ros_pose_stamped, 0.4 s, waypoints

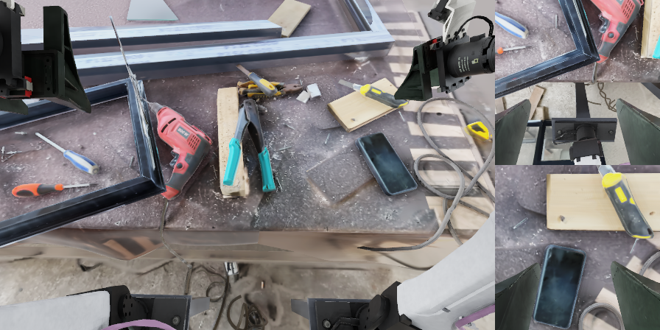R 451 -340 173, 56 39 -73, 51 -86 -6, 71. L 275 275 317, 46 -1 -89, 2 -100 2, 87. Camera 52 1 570, 46 2 -89, 2 -100 -1
right_pose: {position: {x: 0.4505, y: -0.3402, z: 0.1726}, orientation: {x: -0.901, y: -0.236, z: -0.343, w: 0.125}}
right_gripper: {position: 0.0708}
left_pose: {position: {x: 0.2746, y: 0.2754, z: 0.3166}, orientation: {x: 0.971, y: 0.014, z: 0.237, w: 0.009}}
left_gripper: {position: 0.0870}

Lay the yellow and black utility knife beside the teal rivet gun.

right_pose: {position: {x: 0.5575, y: -0.3739, z: 0.0725}, orientation: {x: -0.789, y: -0.398, z: -0.426, w: 0.193}}
right_gripper: {position: 0.0699}
